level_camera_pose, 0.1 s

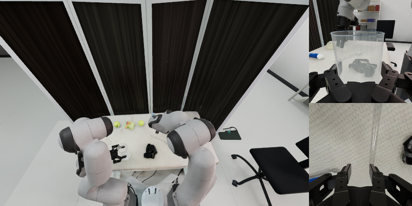R 43 1002 619, -27 95 13, -43 0 -90, 36. L -232 953 392, 94 12 32, 32 0 -95, 71. Camera 1097, 1 71 71, 100 -1 0
R511750405473595513457500410036 L442738348594512532532500405071

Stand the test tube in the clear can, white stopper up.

R518750399468594515457500410036 L442738348594512532532500405031
